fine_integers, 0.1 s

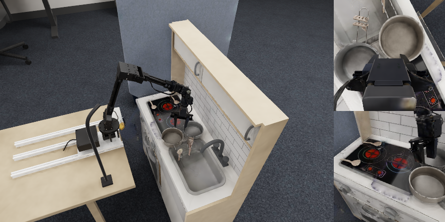R 312 -82 64, -25 -31 -92, -89 44 10, 42. Camera 11 -735 864, 24 67 -71, 94 -34 0
31244,-8183,6394,14736,-23188,1742,4157

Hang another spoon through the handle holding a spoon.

30194,-5148,6534,16277,-23638,417,4200
